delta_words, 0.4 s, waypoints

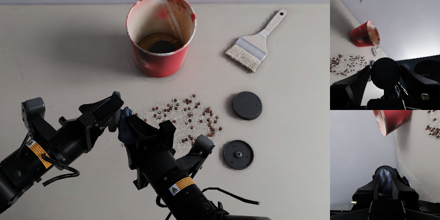R -63 590 222, -57 13 81, -32 88 -36, 26. L -104 589 254, 66 22 72, 35 -94 -3, 73. Camera 850, -1 92 40, 100 1 0

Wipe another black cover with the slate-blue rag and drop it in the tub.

R left 5 up 3 away 1 ccw 1 close 26 L left 1 away 1 tipaway 0 close 41
